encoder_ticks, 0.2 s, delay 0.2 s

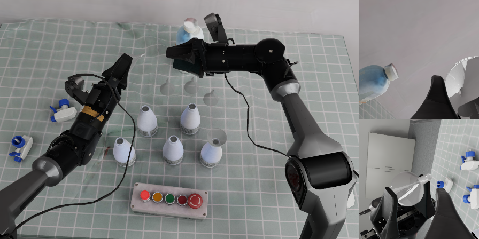R joints 12 116 -106 74 65 -11, 446 7 274, 17 95 -28, 13 -30 -95, 45. L joints -22 85 -44 3 -46 -69, 412 120 290, 92 -38 13, -26 -32 91, 47. Camera -2 3 861, 44 -2 -90, 2 -100 3
2186,3365,841,2892,2790,1924,45,1794,3010,1547,2084,1527,1260,47

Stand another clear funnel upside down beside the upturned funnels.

2238,3398,834,3076,2779,1897,46,1794,3047,1563,2036,1381,1208,40
